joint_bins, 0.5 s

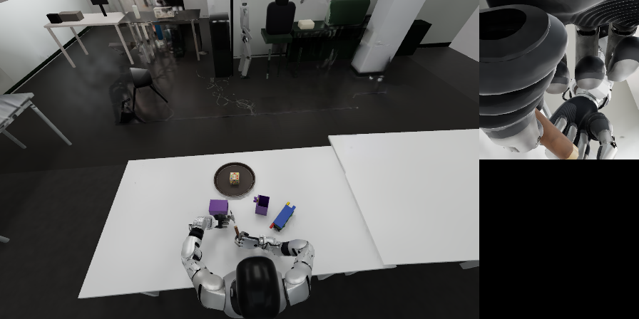R joints -45 -38 106 9 -84 42 -38, 264 45 46, 74 52 -43, 37 -85 -39, 14, tips -5 -86 129, -7 -113 129, 4 -79 86, 19 -84 84, 33 -87 74. L joints -49 40 -49 36 -77 56 -17, 352 73 69, 2 -100 0, 39 1 -92, 13, tips -10 83 132, -12 109 132, -1 79 85, 14 83 83, 28 83 77. Camera -73 42 1062, 64 -2 -77, -6 -100 -2

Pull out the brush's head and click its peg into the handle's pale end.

128 128 128 128 128 128 128 0 128 128 128 128 128 128 128 128 128 128 128 128 128 128 128 139 133 134 109 120 127 143 0 128 128 128 128 128 128 128 128 128 128 128 128 128 128 128
